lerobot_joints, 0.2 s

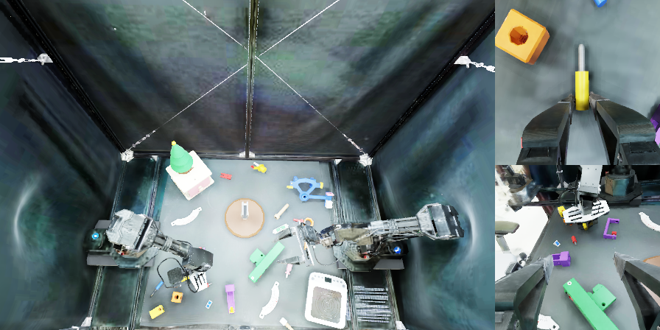R joints 1 -31 61 -39 -20 42, -58 -106 246, -24 94 -24, 97 21 -14, 63. L joints -15 17 32 159 -66 -27, -129 232 13, -20 44 -87, 91 42 0, 13. Camera -217 19 1256, 44 -1 -90, 1 -100 2
{"right_j1.pos": 1.3, "right_j2.pos": -31.4, "right_j3.pos": 60.6, "right_j4.pos": -38.7, "right_j5.pos": -19.8, "right_j6.pos": 42.1, "right_grip.pos": 100, "left_j1.pos": -15.0, "left_j2.pos": 17.3, "left_j3.pos": 32.1, "left_j4.pos": 159.2, "left_j5.pos": -66.3, "left_j6.pos": -27.2, "left_grip.pos": 21}

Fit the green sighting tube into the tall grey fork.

{"right_j1.pos": 1.2, "right_j2.pos": -31.3, "right_j3.pos": 60.2, "right_j4.pos": -38.6, "right_j5.pos": -19.4, "right_j6.pos": 41.8, "right_grip.pos": 99, "left_j1.pos": -15.0, "left_j2.pos": 17.3, "left_j3.pos": 32.1, "left_j4.pos": 159.2, "left_j5.pos": -66.3, "left_j6.pos": -27.2, "left_grip.pos": 0}
